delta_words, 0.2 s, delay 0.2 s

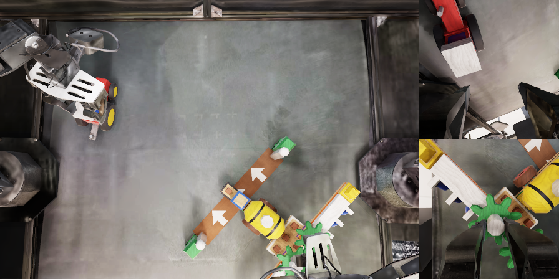R 171 711 -168, -25 97 -3, -12 0 99, 19. L -258 696 140, 11 94 -32, 91 -22 -34, 63. Camera 861, 0 99 12, 100 1 0

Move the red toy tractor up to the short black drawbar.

R right 2 down 7 away 1 tipaway 1 tipright 1 close 19 L left 14 down 5 away 28 tipaway 2 ccw 6 tipleft 8 open 1
